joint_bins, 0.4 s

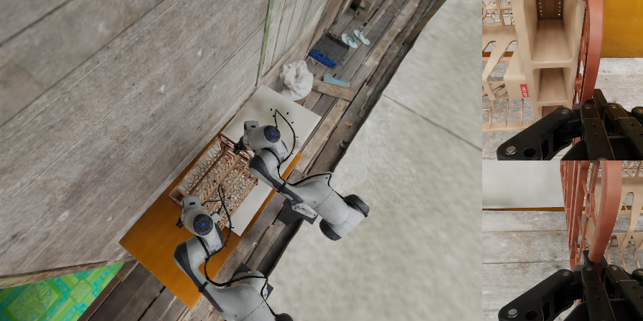R joints -34 -51 34 -131 33 114 -12, 440 -206 504, 49 2 -87, -2 100 2, 7. L joints -14 -40 -6 -135 9 122 -24, 433 207 486, 48 3 -88, -2 100 2, 7. Camera 119 186 1576, 22 -30 -93, -80 -60 0

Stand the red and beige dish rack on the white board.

121 146 109 128 121 137 101 0 130 157 102 154 132 127 100 0
